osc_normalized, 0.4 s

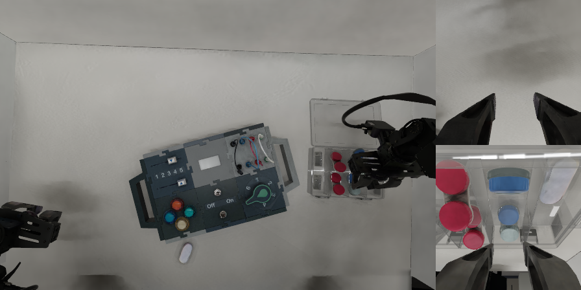R 335 -372 58, -57 2 -82, -4 -100 0, 34. L 280 379 113, 0 1 -100, 26 97 1, 39. Camera 420 9 631, 3 -2 -100, 1 -100 2

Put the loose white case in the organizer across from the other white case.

[-0.010, 0.009, 0.080, -0.001, -0.004, 0.002, 0.02, 0.000, 0.000, 0.000, 0.000, 0.000, 0.000, -0.16]
